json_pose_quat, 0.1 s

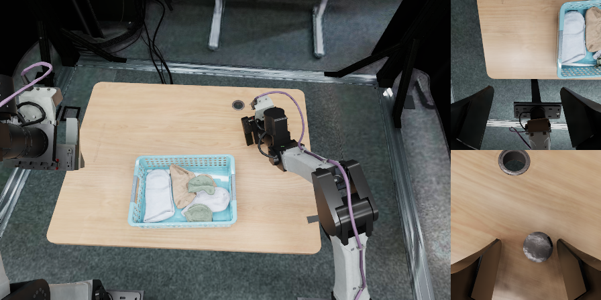R 559 -101 21, 81 30 -51, 38 -92 7, 70. L 275 355 306, 46 1 -89, -1 -100 -1, 86. Camera 18 -3 871, 47 1 -88, 4 -100 1
{"right": {"position": [0.559, -0.101, 0.021], "rotation": [0.068, -0.847, -0.187, -0.492], "gripper": 0.070}, "left": {"position": [0.275, 0.355, 0.306], "rotation": [0.004, -0.972, 0.004, -0.236], "gripper": 0.086}}

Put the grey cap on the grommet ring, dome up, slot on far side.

{"right": {"position": [0.561, -0.110, 0.054], "rotation": [0.022, -0.831, -0.070, -0.552]}, "left": {"gripper": 0.087}}
